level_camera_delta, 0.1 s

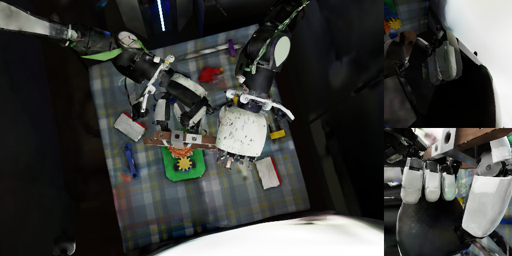R -31 947 160, -7 66 -75, -99 2 10, 23, tips 39 99 71, 40 48 77, 22 77 8, 37 76 -6, 51 75 -20. L 68 908 154, -64 77 -3, -2 -6 -100, 16, tips 45 -89 66, 42 -45 68, 27 -70 9, 41 -69 -5, 55 -66 -17. Camera 1104, 0 98 20, 100 0 0

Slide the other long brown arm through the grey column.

R500500500500500500485t500500500i500500500 L489501502500501501484t500500500i500500500
